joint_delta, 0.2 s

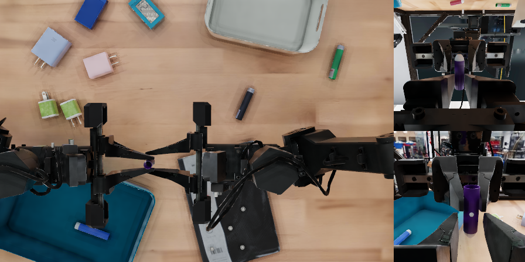R joints 14 120 48 70 13 1, -74 58 138, 1 100 -3, 100 -1 0, 23. L joints -18 98 19 78 -18 0, -75 68 156, -1 -100 -3, 100 -1 1, 13. Camera 4 -3 858, -4 -1 -100, -1 -100 1

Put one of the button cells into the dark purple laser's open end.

R506494481513505500493 L500500500500500500487
